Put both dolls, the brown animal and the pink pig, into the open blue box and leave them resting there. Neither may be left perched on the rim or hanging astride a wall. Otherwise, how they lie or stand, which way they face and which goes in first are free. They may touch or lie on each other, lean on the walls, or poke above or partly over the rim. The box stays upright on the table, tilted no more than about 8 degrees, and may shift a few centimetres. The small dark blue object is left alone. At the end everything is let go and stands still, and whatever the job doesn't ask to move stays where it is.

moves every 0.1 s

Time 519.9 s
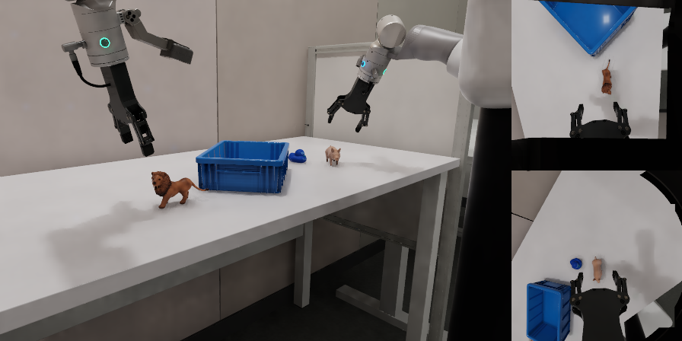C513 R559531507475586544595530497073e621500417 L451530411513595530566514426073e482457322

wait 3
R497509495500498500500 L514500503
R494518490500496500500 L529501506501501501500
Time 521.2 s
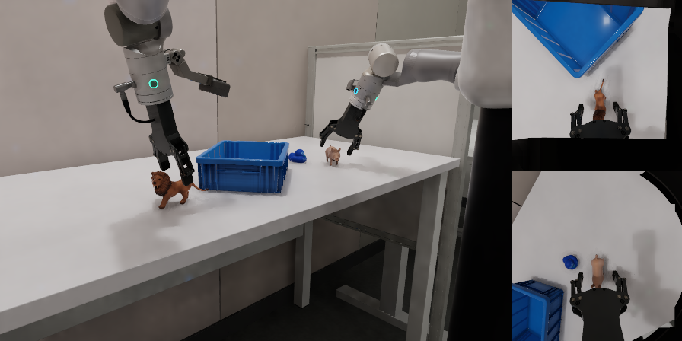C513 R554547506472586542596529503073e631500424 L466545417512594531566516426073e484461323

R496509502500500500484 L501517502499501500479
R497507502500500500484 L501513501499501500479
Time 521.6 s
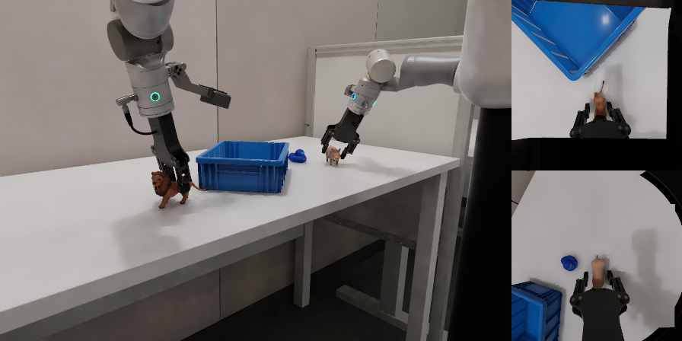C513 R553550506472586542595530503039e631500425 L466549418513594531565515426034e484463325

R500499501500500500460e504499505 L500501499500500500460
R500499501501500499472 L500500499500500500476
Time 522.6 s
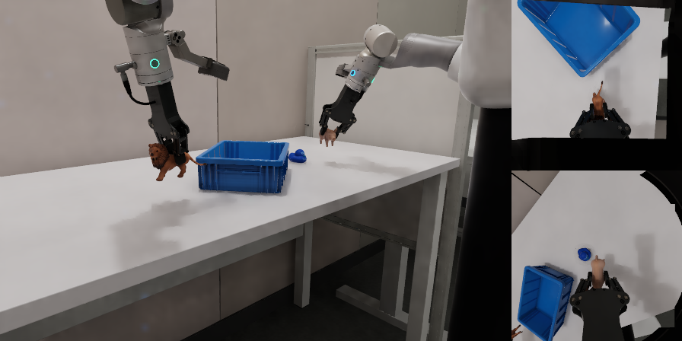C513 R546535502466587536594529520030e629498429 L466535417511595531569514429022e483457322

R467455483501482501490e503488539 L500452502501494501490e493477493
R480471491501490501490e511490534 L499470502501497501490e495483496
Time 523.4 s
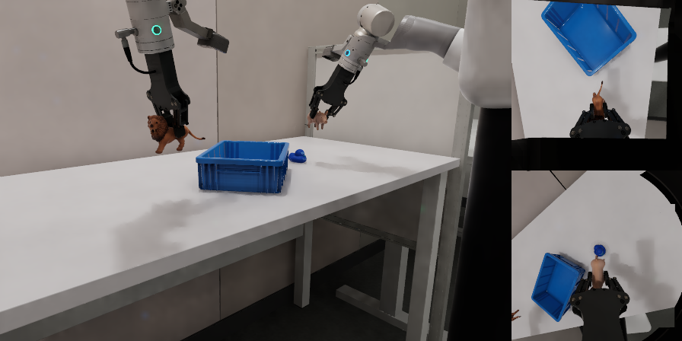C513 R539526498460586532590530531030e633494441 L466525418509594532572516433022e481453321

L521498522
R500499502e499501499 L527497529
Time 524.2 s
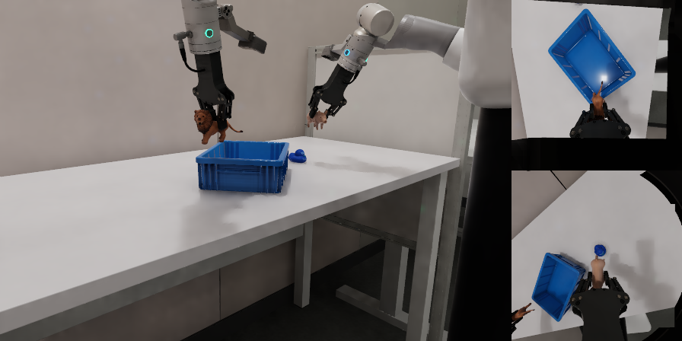C513 R539525498460586532590530531030e633494442 L484524437509594532572516432022e480456337

L526499528500500499490
L516500517
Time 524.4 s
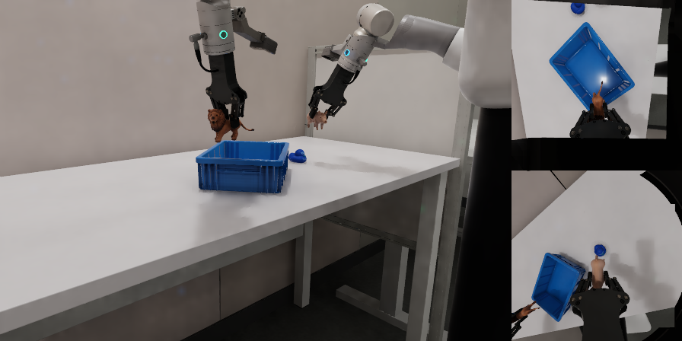C513 R539525498460586532590530531030e633494442 L489524442510594532572515432022e481458342

L514505517
L517511521e504504523
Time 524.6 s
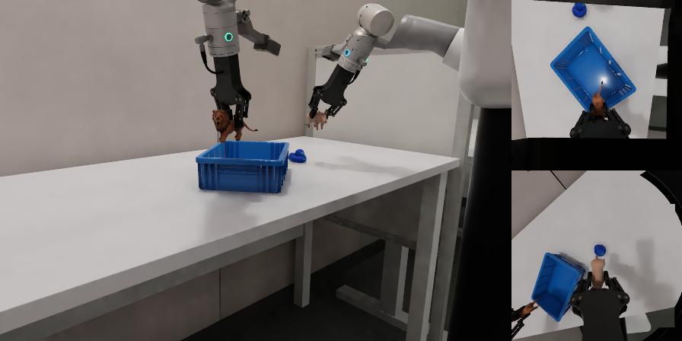C513 R539525498460586532590530531030e633494442 L492525445510594532572515433022e481459345

L520511519e504503522
L515517515
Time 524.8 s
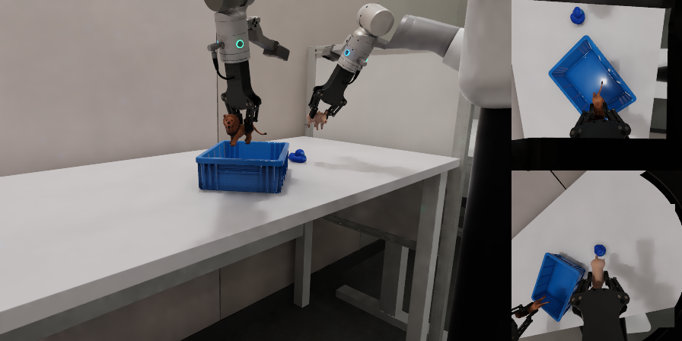C513 R539525498460586532590530531030e633494442 L496527449510594532572516432022e482460350

L513525514
L510520507
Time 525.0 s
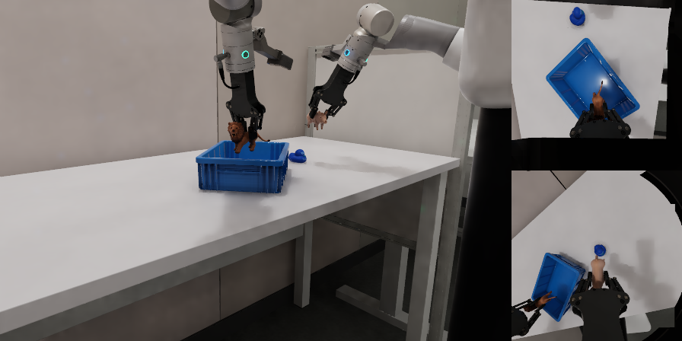C513 R539525498460586532590530531030e633494442 L498532452510594532572515432022e484462352

L506519503
L502521504
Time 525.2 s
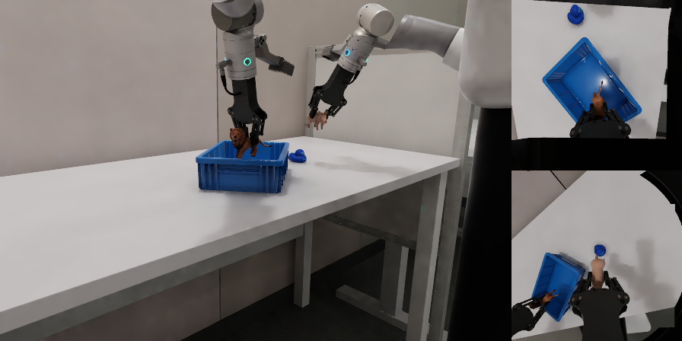C513 R539525498460586532590530531030e633494442 L499535453510594532572516433022e485463353

L504519502
L502516500
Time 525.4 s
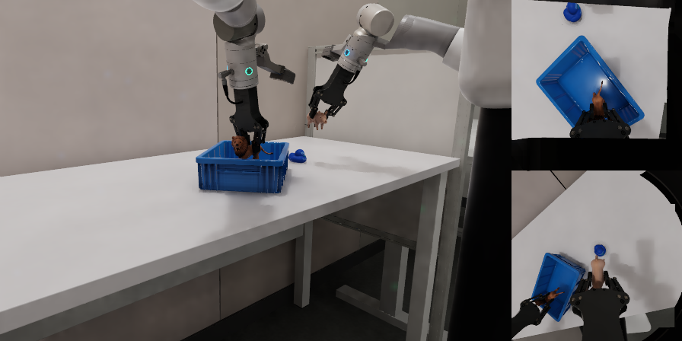C513 R539525498460586532590530531030e633494442 L499539453510594532572515433022e486465354

L501515500
L501514500
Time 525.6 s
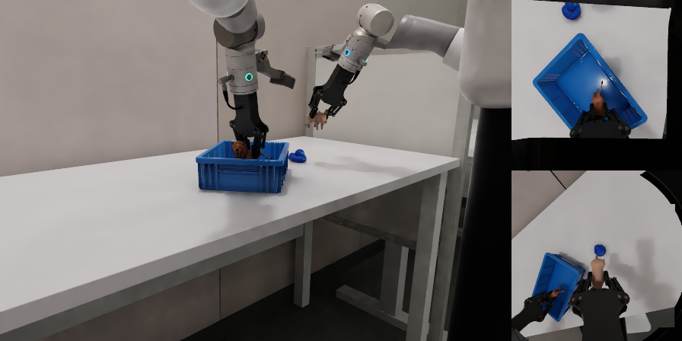C513 R539525498460586532590530531030e633494442 L499542453510594532572515433022e487466354

L501511499
L500508500
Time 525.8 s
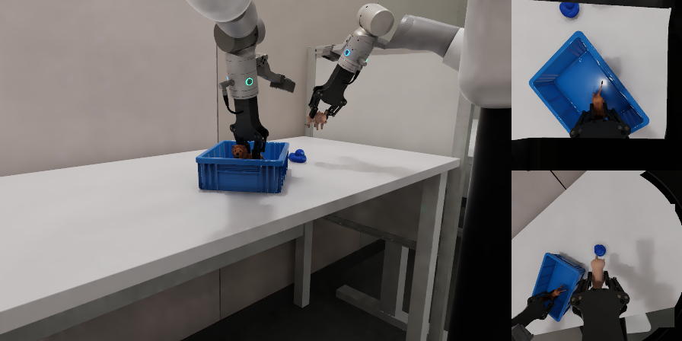C513 R539525498460586532590530531030e633494442 L499543453510594532572515433022e487467354

L500508499
L501508500
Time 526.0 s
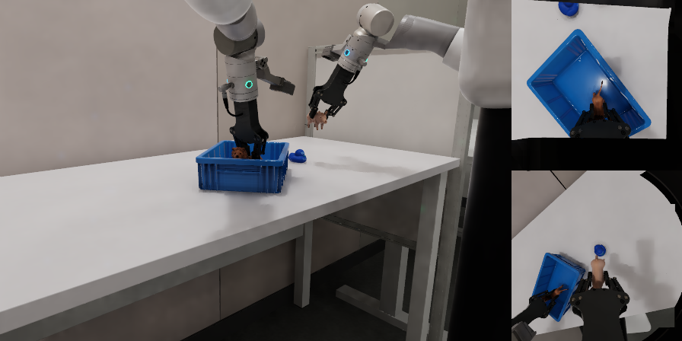C513 R539525498460586532590530531030e633494442 L499545453510594532572515433022e488467354

L501509499
L501509500
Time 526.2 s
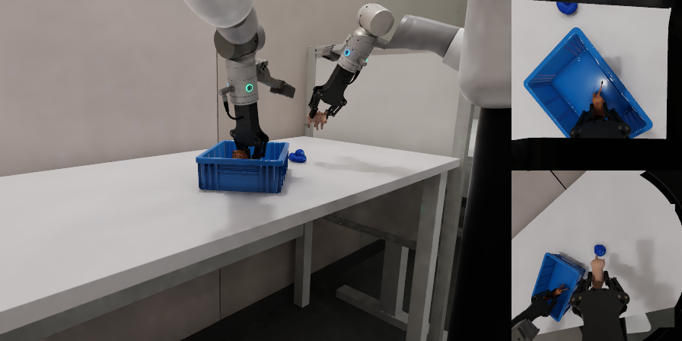C513 R539525498460586532590530531030e633494442 L499546453510594532572515433022e488468354

L500506499
L500503500499499500526
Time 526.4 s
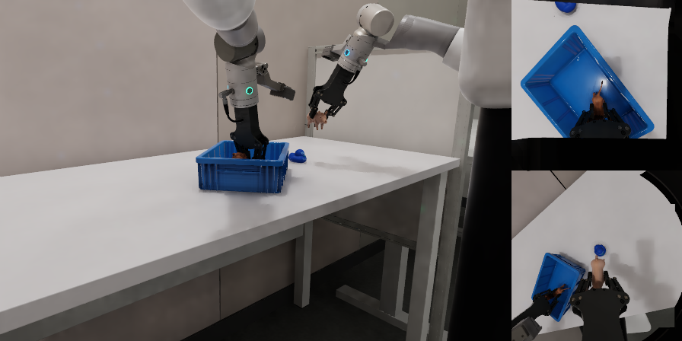C513 R539525498460586532590530531030e633494442 L499547453510594532572515433023e488469355

L500501500500499500526
L500500500500500500522
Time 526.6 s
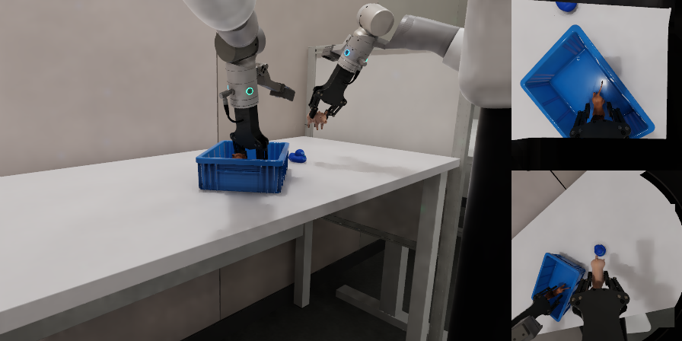C513 R539525498460586532590530531030e633494442 L499547453510594532573515433044e488469355

L500500499500500500505
hold
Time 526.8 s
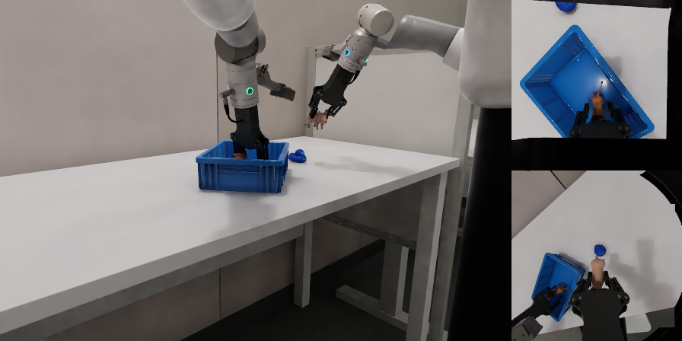C513 R539525498460586532590530531030e633494442 L500547453510594532573515433046e488468355

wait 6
L501485499
L503471498
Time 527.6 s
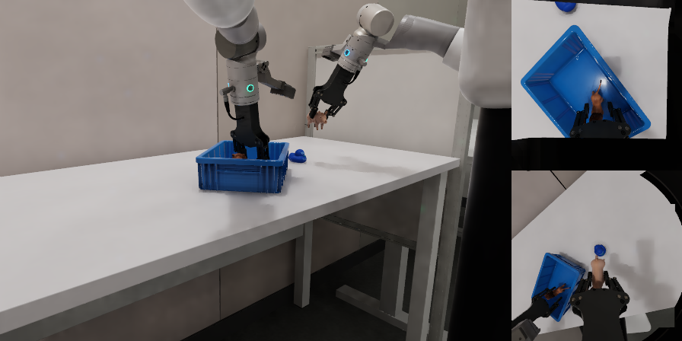C513 R539525498460586532590530531030e633494442 L500544452509595531573515433046e488468354

L502472501
R488499492500496500490e500495510 L501472501500501500526
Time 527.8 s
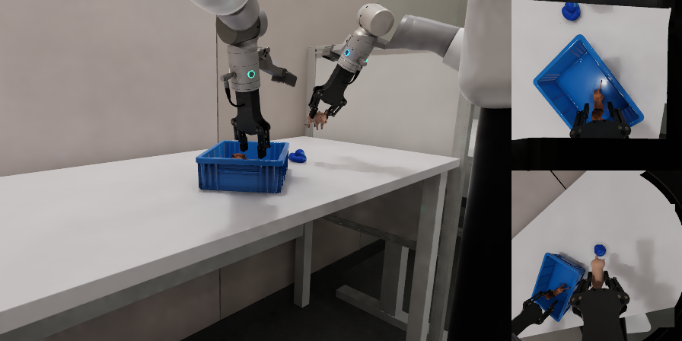C513 R539525498460586531590530532030e633494443 L500539452509595531573515433051e486465354

R475499485500492500490e494493514 L500467500500500500526
R471497484501490500490 L499463502501500500517
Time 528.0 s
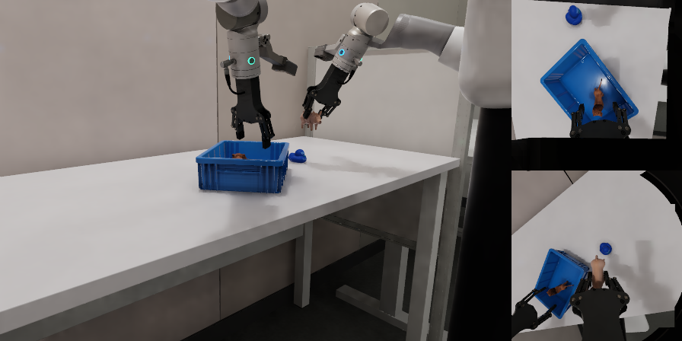C513 R534525495459586529588529537030e631492446 L500532452509595531573515433071e485462353

R470497482501491500490 L496469497
R467497480500491501490 L491473492
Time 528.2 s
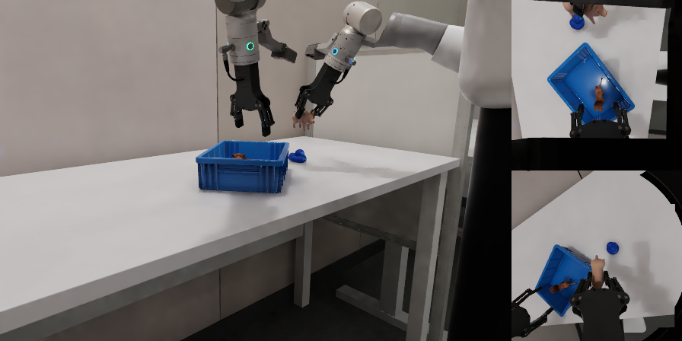C513 R528525491457586527586529543030e628491447 L499526451510595531573515433072e483460352

R465497479500490501490e482491511 L489475489
R479498488500494500490e491491513 L493484494
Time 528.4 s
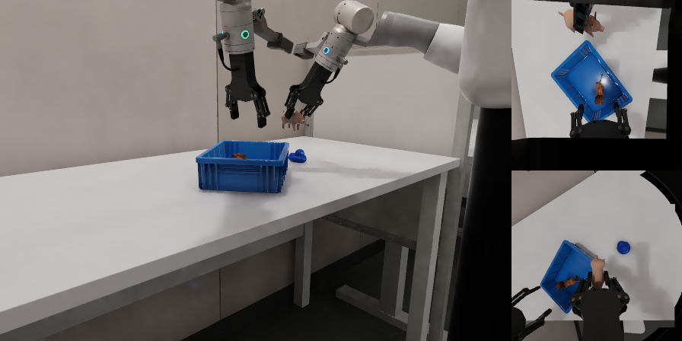C513 R522525487455586524583530548030e625490448 L497522449509594531573515433072e481457350

R479497489501494500490 L492490492
R474498486501492500490 L490492486
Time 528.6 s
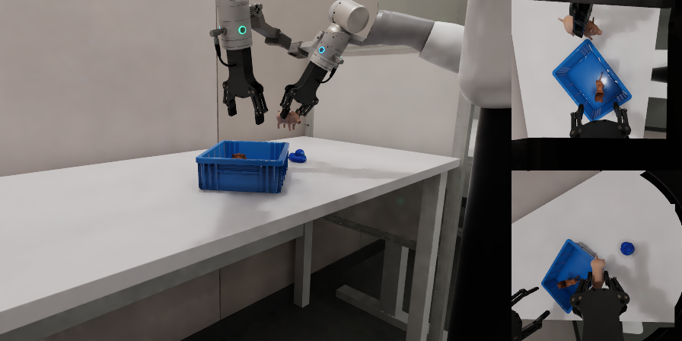C513 R518525486455586523581529551030e622489450 L495521447510595531573515433072e481456348

R466497479500490501490 L485491483
R479497487500494501490 L491494490e495488489
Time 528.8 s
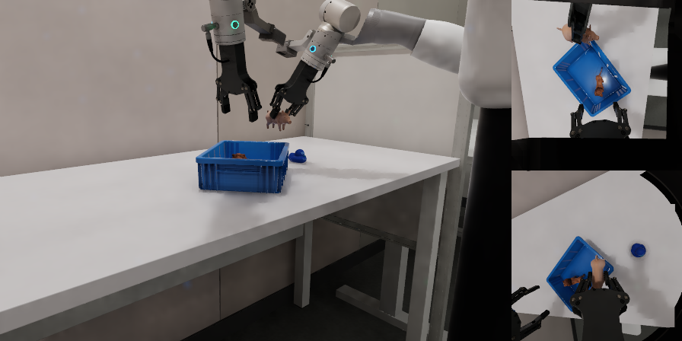C513 R512524482453586520577529556030e619487451 L493519444510594531573515433072e480454345

R479499487500493500490e488490510 L491496490e495488490
R472502484500491500490e483487512 L488496486
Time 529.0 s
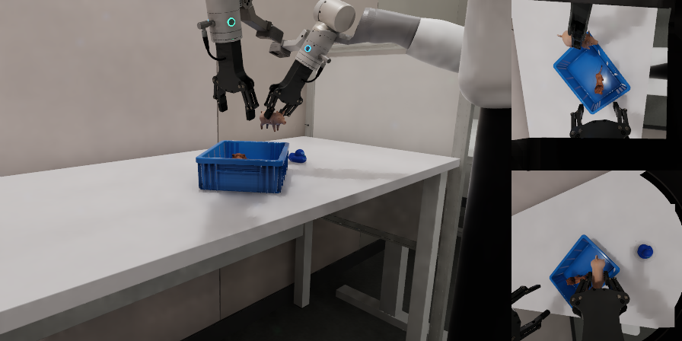C513 R508525479452586517574530560030e616486452 L491518442510594532573515433072e479452342

R472501485501491500490 L487497485
R474508485500489500490 L489497485
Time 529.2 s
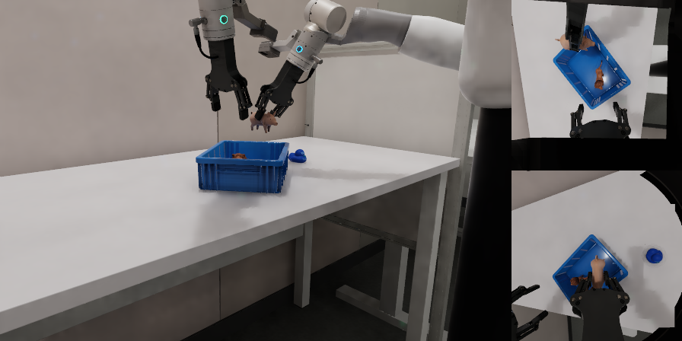C513 R502525477451586514570530565030e612483454 L488518438509594531573515433072e478451339

R473515483500487500490 L488496484
R482512489500492500490 L491497489
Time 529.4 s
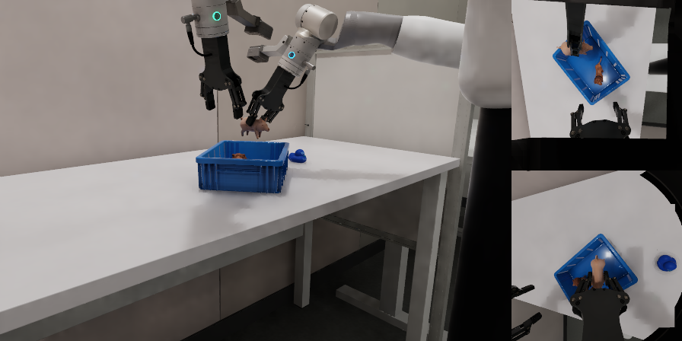C513 R498529474450586510565530570030e609481454 L485517436509595531573515433072e478450336

R487515491500491500490e492488509 L491498490
R487522492500488500490e492485513 L491497487
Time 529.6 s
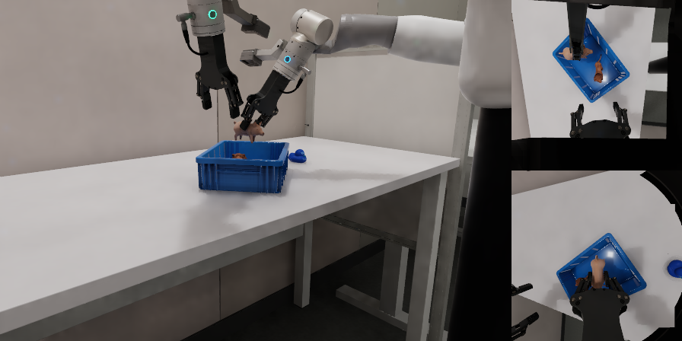C513 R494532471448585505559531575030e608479456 L484517433509594531573515433072e478449334

R493528497502486499490 L488497485e498488486
R497525499501487499490 L491497488e498489488
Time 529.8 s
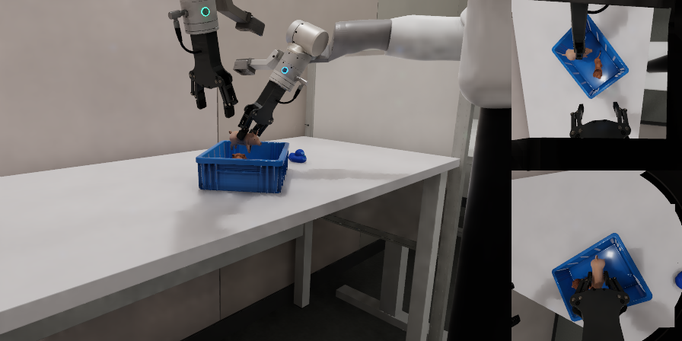C513 R493537470448585501551530581030e606477458 L482516431510594532573515433072e478447331

R500517500500492499490 L492498492
R500512502501497499490 L498499497
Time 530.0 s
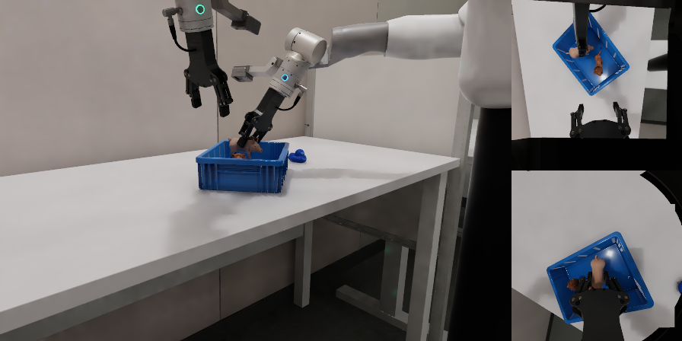C513 R493540471449586499548530583030e606475459 L480516429509594532573515433072e478446330

R499512500
R499512498e498495503
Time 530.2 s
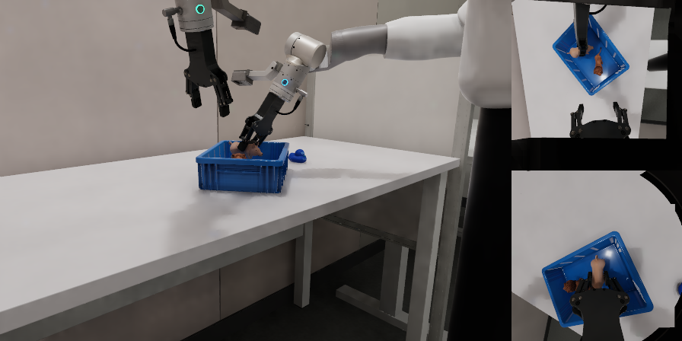C513 R493543471449586499548529583030e605475459 L480516429509594532573515433072e478446330

R498508497e498494504
R500506500
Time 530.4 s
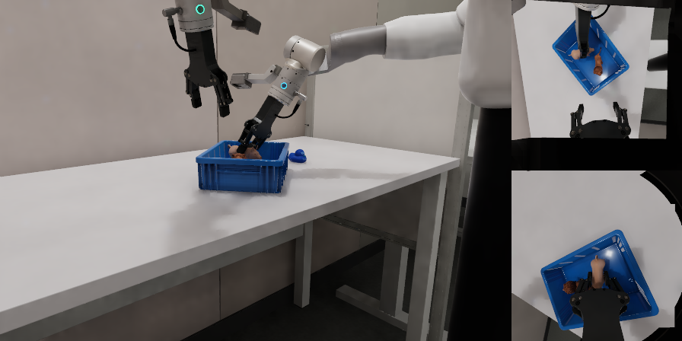C513 R493544471449586499547529583030e605474460 L480516429509594531573515433072e478446330

R500507501
R500508499
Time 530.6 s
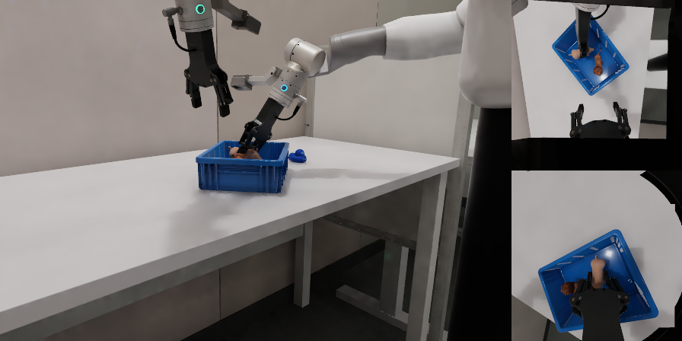C513 R493546471449586499548529583030e605474460 L480516429509594531573515433072e478446330

R500508499 Le499494501
R499507496 Le498493501
